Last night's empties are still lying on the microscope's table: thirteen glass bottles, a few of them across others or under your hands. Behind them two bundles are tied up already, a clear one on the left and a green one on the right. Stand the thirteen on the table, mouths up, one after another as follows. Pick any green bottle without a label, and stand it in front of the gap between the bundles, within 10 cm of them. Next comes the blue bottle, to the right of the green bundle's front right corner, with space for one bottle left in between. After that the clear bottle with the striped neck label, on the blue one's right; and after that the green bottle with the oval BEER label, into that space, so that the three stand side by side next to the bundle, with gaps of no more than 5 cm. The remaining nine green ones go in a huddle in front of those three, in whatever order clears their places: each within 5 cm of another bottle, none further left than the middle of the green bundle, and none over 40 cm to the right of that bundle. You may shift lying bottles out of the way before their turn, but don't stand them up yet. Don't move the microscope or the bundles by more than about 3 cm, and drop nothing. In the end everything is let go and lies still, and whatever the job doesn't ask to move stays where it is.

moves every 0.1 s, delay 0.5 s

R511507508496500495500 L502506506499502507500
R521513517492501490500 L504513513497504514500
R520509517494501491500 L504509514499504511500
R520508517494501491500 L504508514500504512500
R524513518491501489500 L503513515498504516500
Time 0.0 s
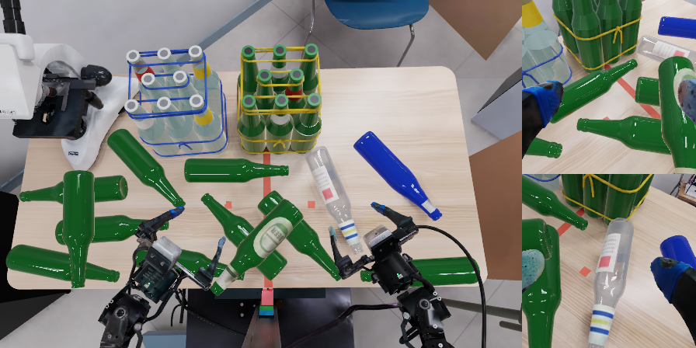C576 R545672271456543579584488553093e572632180 L474662266555528579582503442093e438633174

R518508515494501492500 L502509513499503511500e491507520
R518509515493500492500e514499522 L503508514499504512500e492507522
R523513517489500489500e516498529 L503514515497505517500
R519507514493501491500 L502507513499503511500
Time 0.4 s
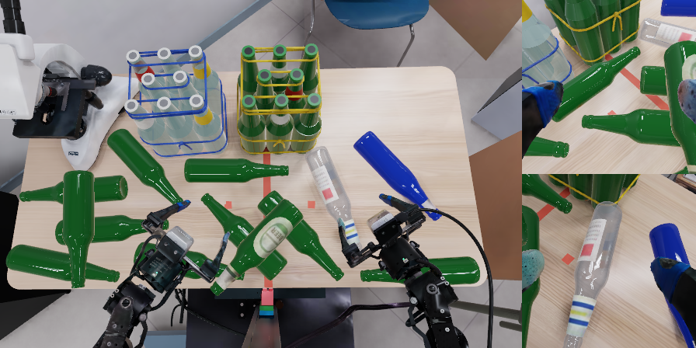C576 R553677276463556574582483554093e575634186 L476667269554540574577514437093e436636179

R518506514494501492500 L502508512499504511500
R523512514490501490500 L503515514497505517500
R529511518488502487500 L504514517497505519500
R528510518488502487500 L505511517498505518500
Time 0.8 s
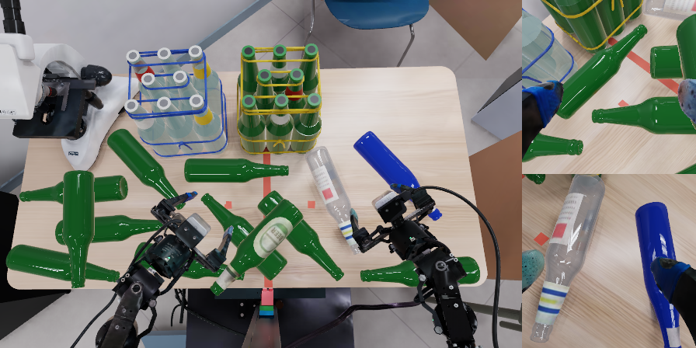C576 R562682283473570566580478556093e579635195 L477672274548554569569525432093e434639187

R526512517488501488500e504496536 L505511516497506518500e503507535
R526514517488502487500e502496537 L505512516497505518500e504505536
R521520516489502489500 L504512516498505519500
R513525517492501493500 L504512515497506519500
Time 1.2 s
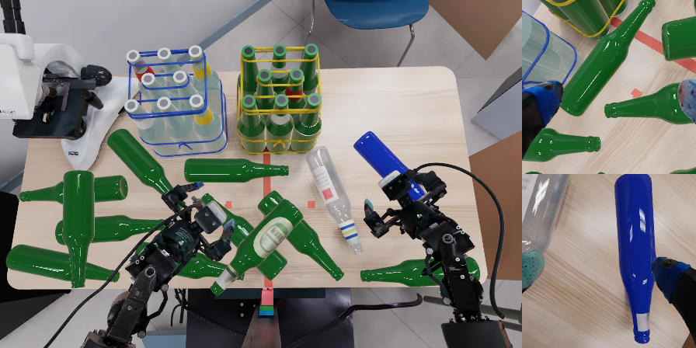C576 R571686289486582556577473558093e582635206 L477677279539567563558536427093e434643197

R503519509495500497500 L504511515496505519500
R499507503 L503510515497505519500e510498535
R498501501e505494502 L503511514497505519500e508495535
R498500501e506493502 L500511514497505519500
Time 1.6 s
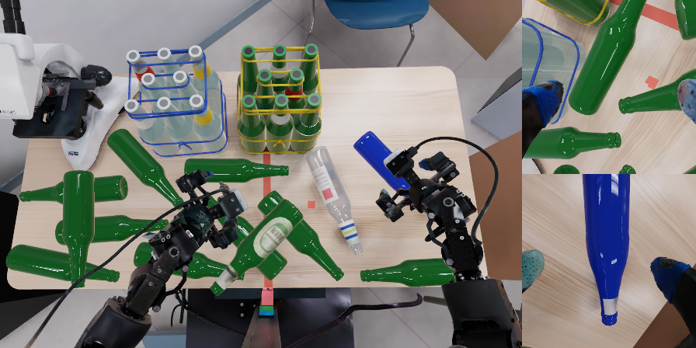C576 R582692296503590543573469560093e582635219 L479682284524579557542545421093e437646210

L501511514496504519500
L500512514496504519500
L500507510498503511500e506491523
L497507507499501507500e498489519
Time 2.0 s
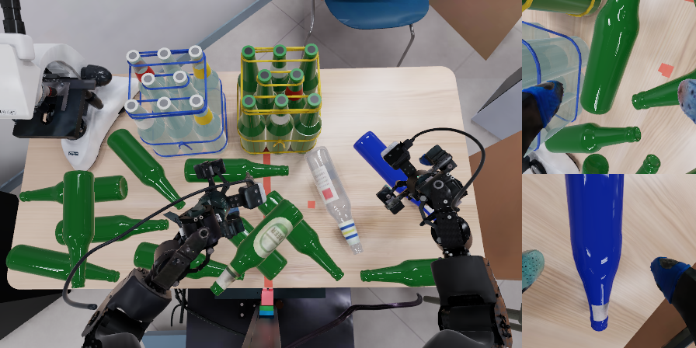C576 R583697298505592538573470562093e579635225 L480687289505586550522548415093e443648222

L493507509500500507500
Re505494501 L493508508499500506500
Re506493502 L497507506499500504500
R503499500 L498506506500500503500
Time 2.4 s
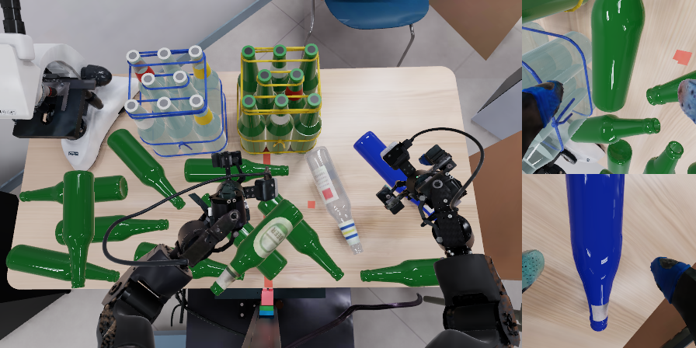C576 R584697298507592538572470562093e581634226 L482692292490589545506546411093e448646231

L497506506500501503500e499491512
L497506506500501504500e499490514
L495503507500500504500
L495502504
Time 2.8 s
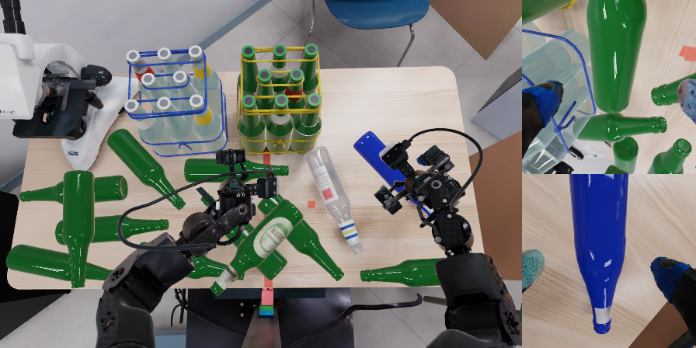C576 R583697298506592538572470562093e581633226 L480694295483588544503545411093e449644236

L498500503
L499499502
L499499502
L499500502
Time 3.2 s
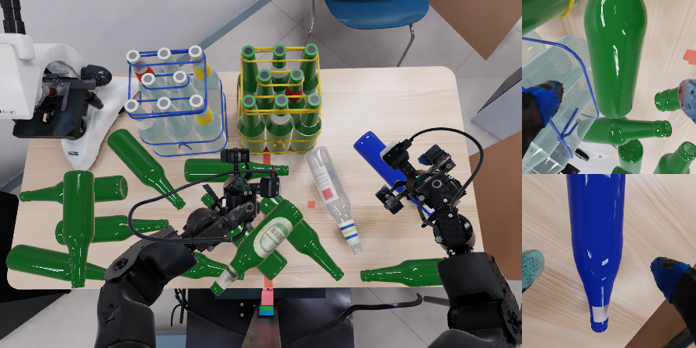C576 R583697298506592538572470562093e582633226 L479697296480588544499544410093e450642239

L499500502
hold
hold
hold
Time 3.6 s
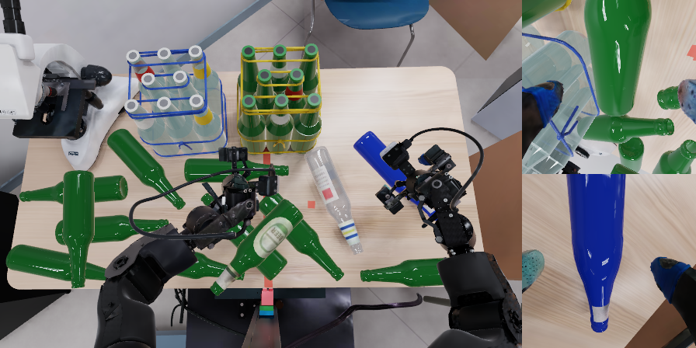C576 R583697298506592538572470562093e582633226 L479697296479588543499544410093e450642240

L497512506500500500485
L495521511500500500485
L492522511500499501492
L494514508
L496511506
L497510507
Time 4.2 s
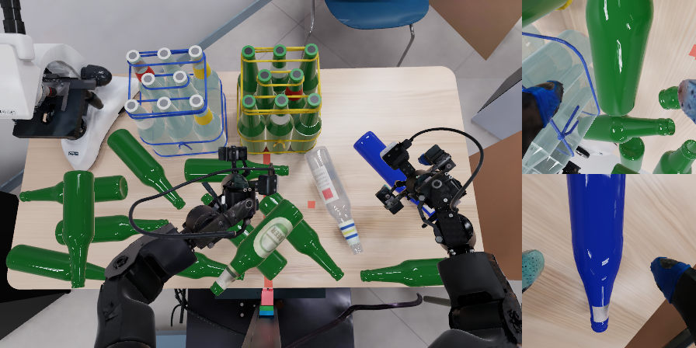C576 R583697298506592538572470562093e582632226 L480698297481588543499544410086e450642240

L496510506
L496508505
L497507504
L498506505
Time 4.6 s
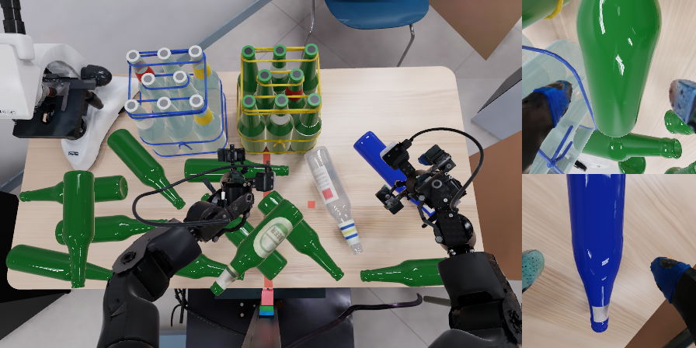C576 R583697298506592538572470562093e582632226 L478706301480588543500544410079e453641242

L498506505
L498506504
L498504503
L499501502
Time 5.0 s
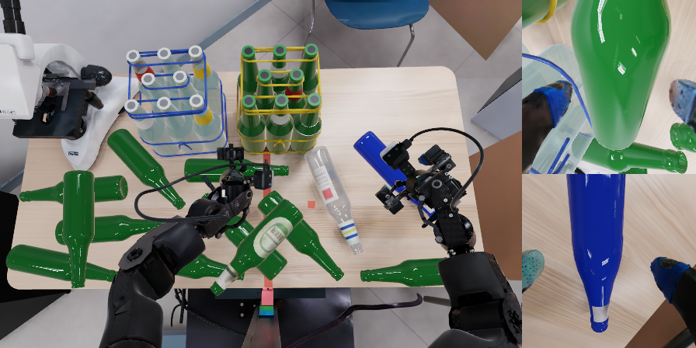C576 R583697298506592538572470562093e582632226 L477709302480588543500544410079e455641243

L499499502
hold
hold
L500500501501500500460
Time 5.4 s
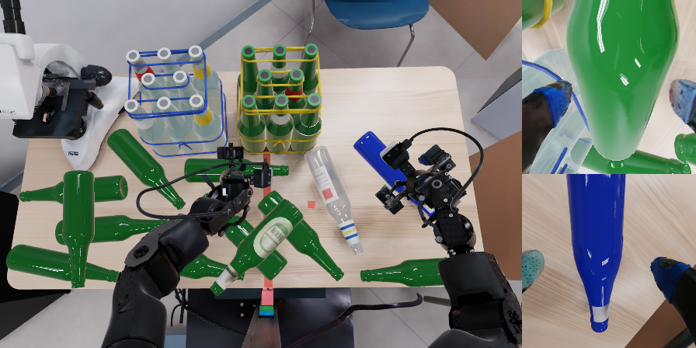C576 R583697298506592538572470562093e582632226 L476712303480588542500543410079e457641243

L500500501501500500460
L500500500500500500460
L500500500500500500460
L500500500500500500460
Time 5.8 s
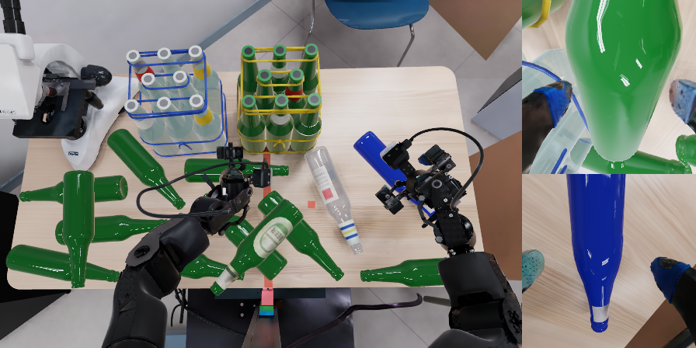C576 R583697298506592538572470562093e582632226 L476712304480588543500544410079e457641244

L500500500500500500460
L501484496501499496490
L502468493501498492490
L503466496504498486490
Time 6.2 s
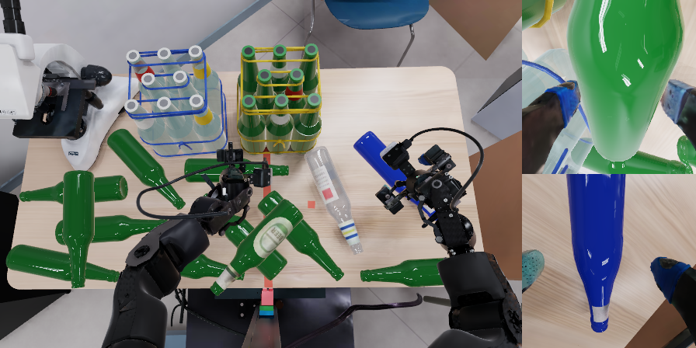C576 R583697298506592538572470562093e582632226 L476712304480588543500544410064e457641243

L502471501506498482490
L500485499503499488490
L499492502502499496490
L501496503
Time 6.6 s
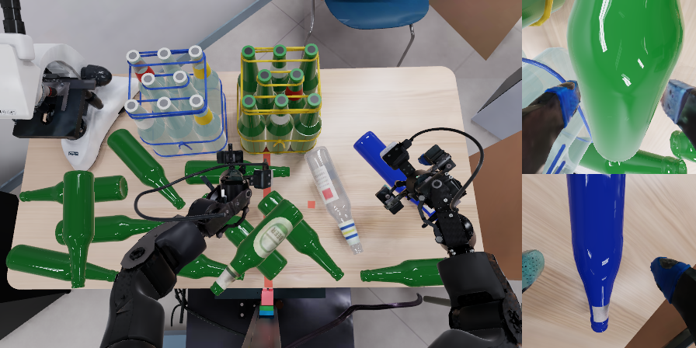C576 R583697298506592538572470562093e582632226 L477707301484589542503543410064e453641242

L502496503
L502496503
L502496503
L501497503
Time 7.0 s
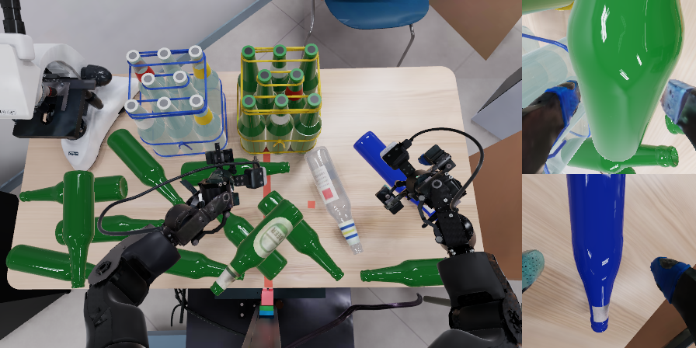C576 R583697298506592538572470562093e582632226 L476701300496589545511545412064e444641238

L501497502
L500498501
L500498501
hold
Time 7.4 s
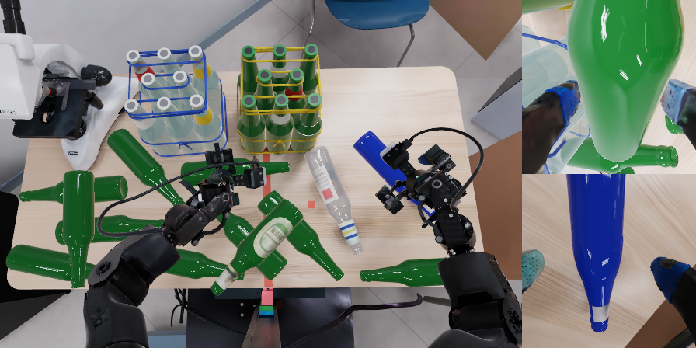C576 R583697298506592538572470562093e582632226 L476701301496589546512546412064e444641238

hold
L499492500501499492490
L500485499502498484490
L498481499504498482490
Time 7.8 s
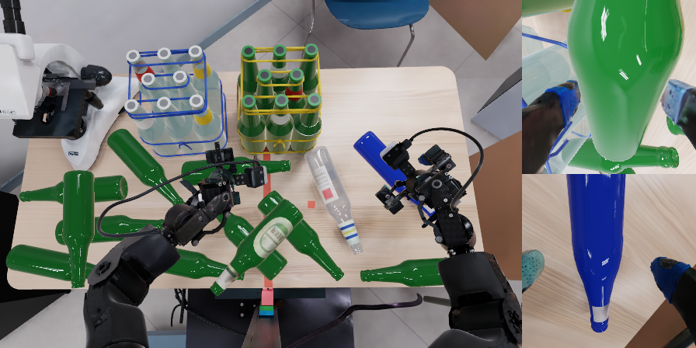C576 R583697298506592538572470562093e582632226 L477700301497589546512546412064e443640237

L498482497503498482490
L502483497503498481490
L502483499503497481490
L501485500503497481490
L502486500503497481490
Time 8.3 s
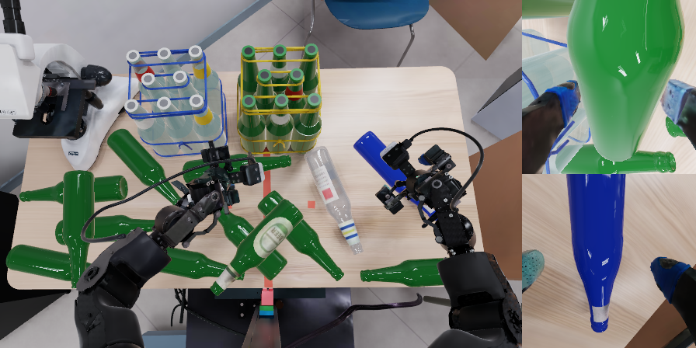C576 R583697298506592538572470562093e582632226 L477695301511586549522546414064e439639235

L502490499503497481490
L503492499503497480490
L502495499502496480490
L501498500501495481490
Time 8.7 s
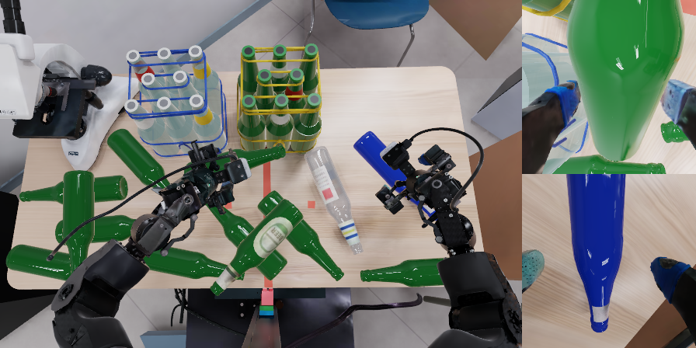C576 R583697298506592538572470562093e582632226 L478688301531578554537543418064e432638229

L501501500501495481490
L502502500502495480490
L502503500502495480490
L504504499502495480490
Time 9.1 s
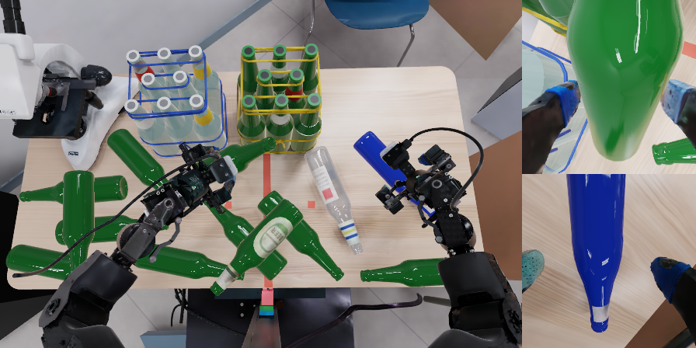C576 R583697298506592538572470562093e582632226 L480684301548564560552534422064e430638224

L503505499502495480490
L503506498502495479490
L503510498501496484490
L502513498500498490490
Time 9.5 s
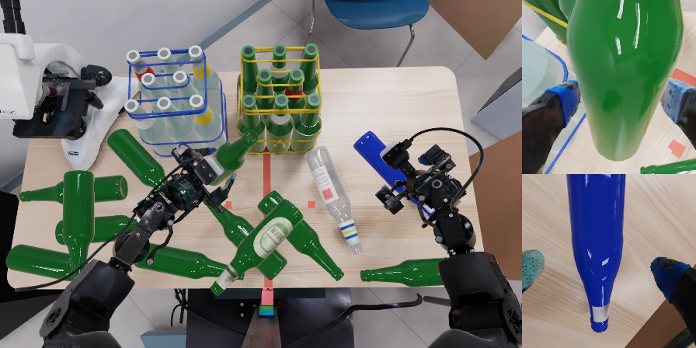C576 R583697298506592538572470562093e582632226 L480685302558548566564522427064e431640221

L502511498500499492490
L503508498501499493490
L504505499501499494490
L504504499501500494490
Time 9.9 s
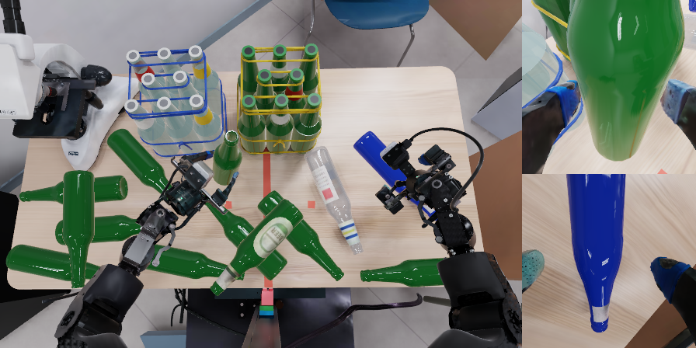C576 R583697298506592538572470562093e582632226 L481687302563531572573508432064e434643220

L504504499501500494490
L503505499501500494490
L503504498500500496490
L503503497
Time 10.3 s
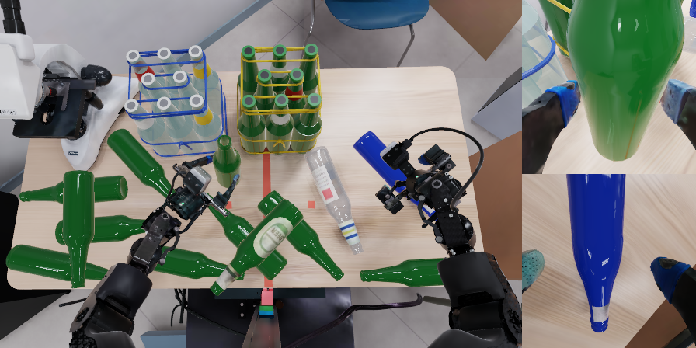C576 R583697298506592538572470562093e582632226 L480692302563527573575504434064e438645221

L503503496
L504503496
L504503496
L504503496
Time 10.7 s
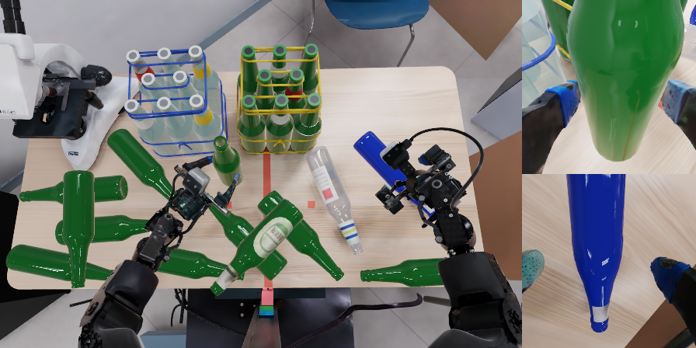C576 R583697298506592538572470562093e582632226 L480693303563521575576501436064e440646223

L502503496
L502502497
L502501498
L502502498
L501501498
L501501498
